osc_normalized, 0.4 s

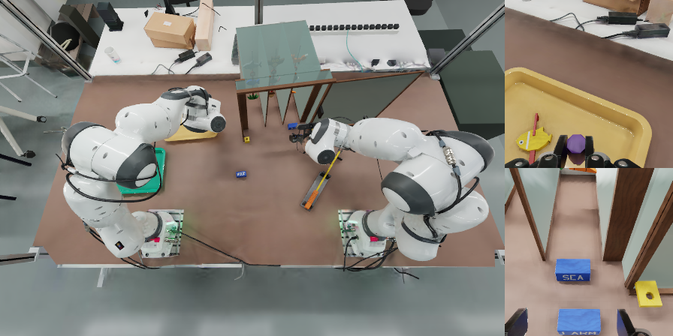R 482 -231 98, 69 7 -72, 11 -99 2, 80. L 622 321 128, 65 42 -63, 55 -84 0, 17. Camera -33 28 1051, 32 1 -95, -1 -100 -2

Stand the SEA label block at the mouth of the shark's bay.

[0.215, 0.044, -0.079, 0.012, -0.053, 0.003, -0.87, 0.086, 0.261, -0.003, -0.003, 0.001, 0.101, 1.00]
